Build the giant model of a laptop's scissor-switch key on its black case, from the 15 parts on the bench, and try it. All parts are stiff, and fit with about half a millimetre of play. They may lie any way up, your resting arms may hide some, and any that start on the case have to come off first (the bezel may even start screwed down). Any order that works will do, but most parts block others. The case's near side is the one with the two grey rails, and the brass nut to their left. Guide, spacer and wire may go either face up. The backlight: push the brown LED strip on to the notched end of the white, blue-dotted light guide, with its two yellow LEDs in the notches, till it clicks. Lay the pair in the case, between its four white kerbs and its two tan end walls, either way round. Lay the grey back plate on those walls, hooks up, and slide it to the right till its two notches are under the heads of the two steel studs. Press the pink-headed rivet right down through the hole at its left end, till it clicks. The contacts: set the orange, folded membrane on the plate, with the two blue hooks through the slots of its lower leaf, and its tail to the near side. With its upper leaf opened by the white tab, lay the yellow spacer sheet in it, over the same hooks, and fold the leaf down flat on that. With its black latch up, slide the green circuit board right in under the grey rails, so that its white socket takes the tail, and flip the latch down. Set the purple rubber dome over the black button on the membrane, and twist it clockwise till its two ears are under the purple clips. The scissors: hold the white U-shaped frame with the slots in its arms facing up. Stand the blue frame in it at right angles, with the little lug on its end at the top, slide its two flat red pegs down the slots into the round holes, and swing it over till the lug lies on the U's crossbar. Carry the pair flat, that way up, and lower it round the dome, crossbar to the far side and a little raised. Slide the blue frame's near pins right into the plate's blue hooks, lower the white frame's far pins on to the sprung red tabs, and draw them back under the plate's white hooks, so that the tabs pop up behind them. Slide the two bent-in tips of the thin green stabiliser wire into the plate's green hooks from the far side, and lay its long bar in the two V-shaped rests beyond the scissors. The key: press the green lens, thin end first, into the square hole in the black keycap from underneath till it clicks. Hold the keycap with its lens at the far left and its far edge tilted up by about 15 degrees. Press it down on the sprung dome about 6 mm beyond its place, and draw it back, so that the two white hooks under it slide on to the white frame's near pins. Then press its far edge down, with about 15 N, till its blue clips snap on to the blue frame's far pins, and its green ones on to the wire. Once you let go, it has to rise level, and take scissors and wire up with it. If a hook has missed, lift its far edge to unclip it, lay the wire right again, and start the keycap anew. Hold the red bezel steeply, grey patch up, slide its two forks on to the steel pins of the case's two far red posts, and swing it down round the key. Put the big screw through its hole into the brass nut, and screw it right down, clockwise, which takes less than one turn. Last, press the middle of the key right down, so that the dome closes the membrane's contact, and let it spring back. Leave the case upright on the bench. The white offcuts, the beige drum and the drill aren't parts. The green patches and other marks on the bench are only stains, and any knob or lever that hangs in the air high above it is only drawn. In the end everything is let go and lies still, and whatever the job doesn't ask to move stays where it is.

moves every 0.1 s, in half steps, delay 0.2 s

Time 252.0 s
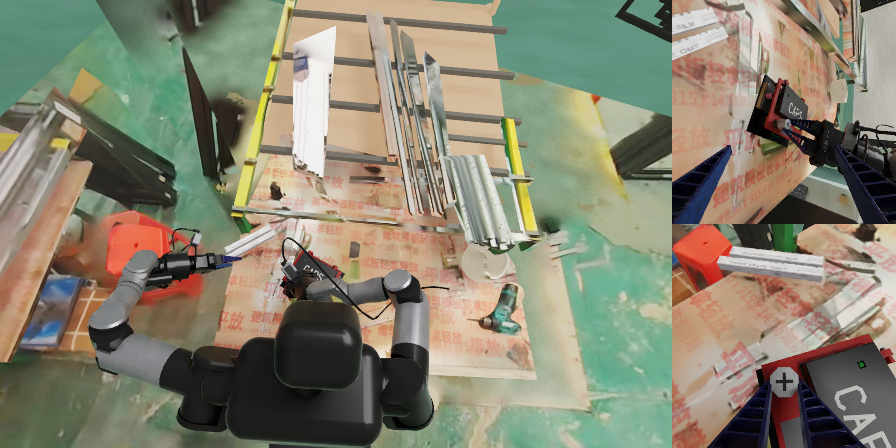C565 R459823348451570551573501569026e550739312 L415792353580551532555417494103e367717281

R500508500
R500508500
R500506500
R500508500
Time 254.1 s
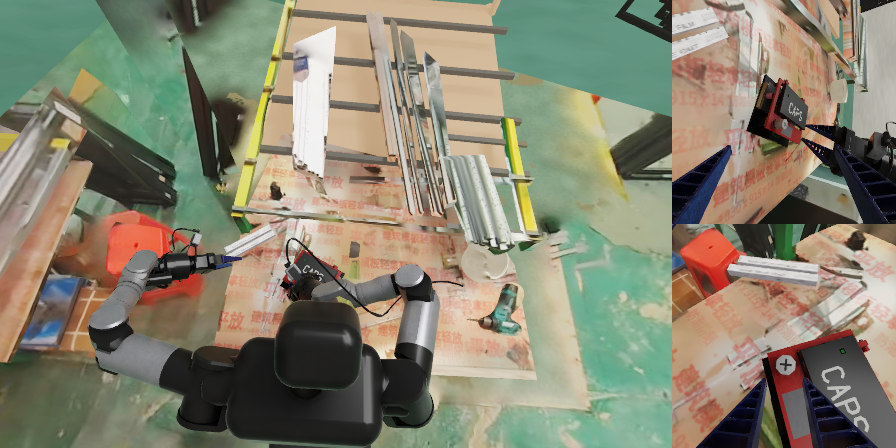C565 R463811343451571551572501569037e560733312 L415792353580551532555417494103e367712279

R597514441512502509521 L579452404490512546472
R591508438511500511515 L586482416486514541476
R556510459504500506508 L571480449495512530487
R554510459504502506514 L560500465493512526476
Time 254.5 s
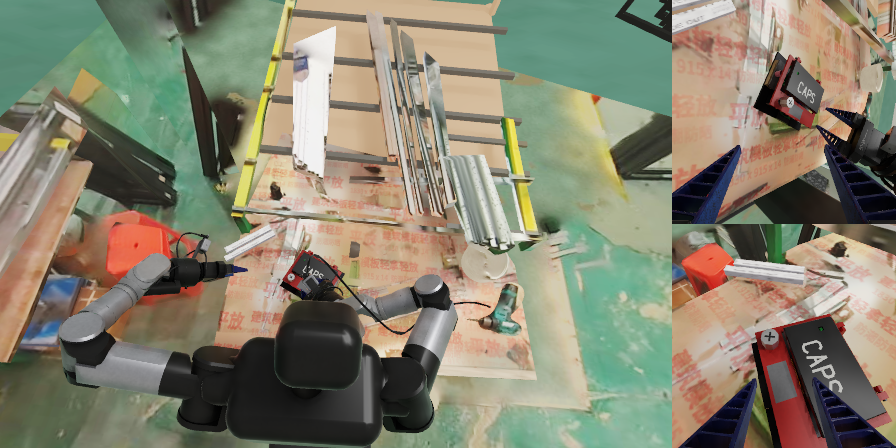C565 R479811336447562558573499568059e572737306 L424786340564572526575434497078e366696273

R535498478506500506513e546516450 L557514489497508530477
R558514461504502504507e564514427 L567524485492512534487
R535498480506502506500 L560518495494510534500
R560514461504502504514 L569542515494512538500
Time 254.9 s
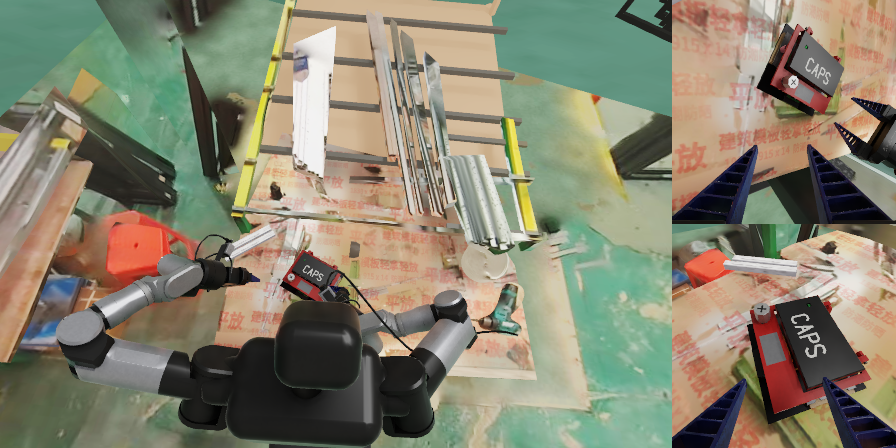C565 R490811329444554562574498568076e587739293 L437789332544588516590456496049e369699280

R574500456513500511514 L577572528490514544500
R599516439510504508521 L576588538486512539500
R597514443510502508514 L562590551488510533500
R560514465504502504507e531486429 L547596558489506529500
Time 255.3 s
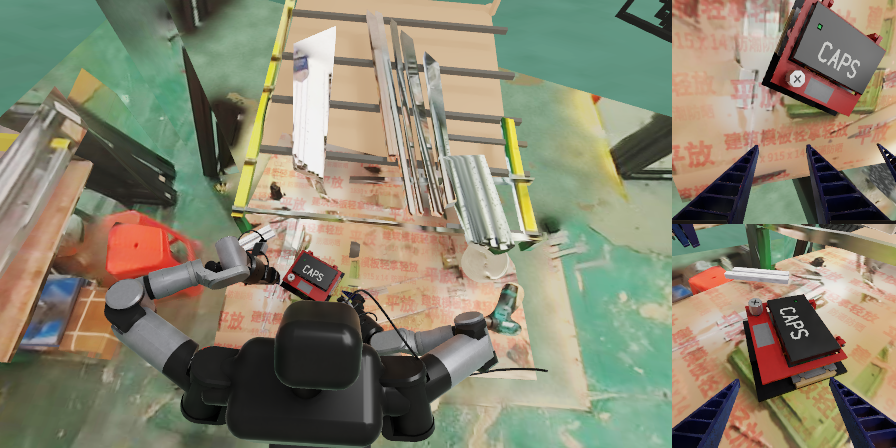C565 R505811321441546567575499566095e598738278 L452802337518598507598483490049e384717303

R523514485e512500465 L541598562491506528500
L518558539495500516500
L499516514500498506500
L492500504
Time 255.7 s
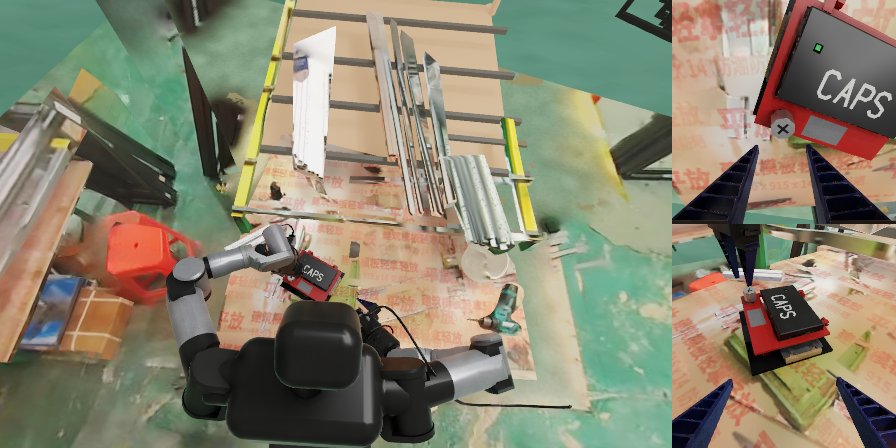C565 R512813316441544568576499566102e603736267 L460818346502600500599498485049e405728317

hold
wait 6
L502516500502500504500
L502532500504498508500
L504532496502500508500
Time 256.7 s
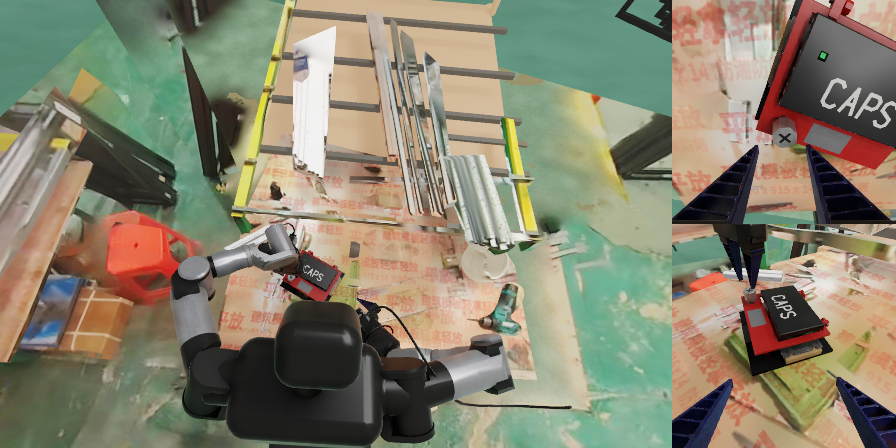C565 R512813316441543568575499566102e603736267 L460820348500600501599501486049e408730318

L502526498
L500512500500500502495
L500504500500500500495e504492504
L502500500500500500495e504490504
